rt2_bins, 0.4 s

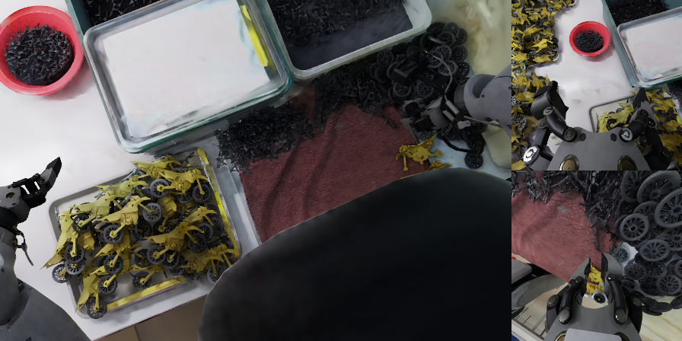R 299 -350 59, 19 36 -92, 35 -90 -28, 18. L 457 348 211, 80 -22 -56, -27 -96 -1, 121. Camera 194 29 944, 14 -6 -99, -37 -93 0

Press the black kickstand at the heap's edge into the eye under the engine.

0 128 129 123 131 129 128 216 128 128 128 128 128 128 0
